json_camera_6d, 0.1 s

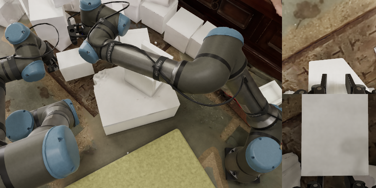R -230 -184 1146, -18 48 86, -32 -85 41, 36. L -384 -137 1119, 7 21 98, -31 -93 22, 32. Camera 1106, 2 -44 -90
{"right": {"position": [-0.230, -0.184, 1.146], "rotation": [-0.929, 0.204, -0.308, -0.323, -0.854, 0.408], "gripper": 0.036}, "left": {"position": [-0.384, -0.137, 1.119], "rotation": [-0.948, 0.318, 0.003, -0.310, -0.925, 0.219], "gripper": 0.032}}

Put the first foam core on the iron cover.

{"right": {"position": [-0.234, -0.174, 1.160], "rotation": [-0.927, 0.206, -0.314, -0.328, -0.852, 0.409], "gripper": 0.036}, "left": {"position": [-0.382, -0.130, 1.133], "rotation": [-0.947, 0.321, 0.008, -0.311, -0.924, 0.221], "gripper": 0.032}}
